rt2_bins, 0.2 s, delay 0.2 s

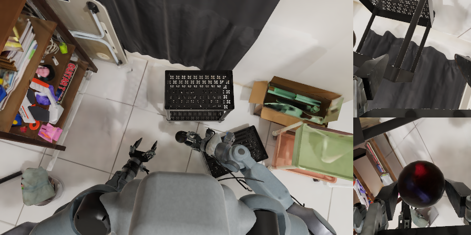R 276 -1 270, 29 79 -54, -51 -36 -79, 57. L 253 148 262, 80 -33 -50, 16 92 -35, 80. Camera 108 9 1445, 22 1 -98, 6 -100 0

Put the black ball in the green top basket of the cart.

0 128 106 137 117 123 130 212 128 128 128 128 128 128 54
